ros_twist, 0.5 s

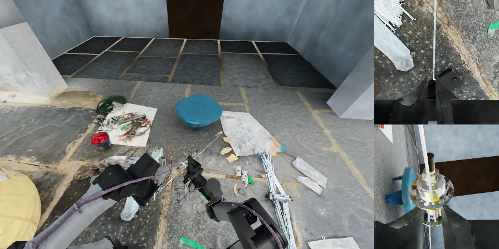R 358 -45 219, 71 70 12, -6 -11 99, 22. L 166 112 240, 25 -20 -95, -65 -76 -2, 9. Camera -44 -53 876, 70 2 -71, 3 -100 0

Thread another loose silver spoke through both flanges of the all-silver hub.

right_twist: {linear: {x: 0.000, y: 0.000, z: 0.000}, angular: {x: 0.00, y: 0.00, z: 0.00}}
right_gripper: {position: 0.000}
left_twist: {linear: {x: -0.055, y: 0.048, z: -0.045}, angular: {x: 0.00, y: -0.01, z: 0.01}}
left_gripper: {position: 0.000}
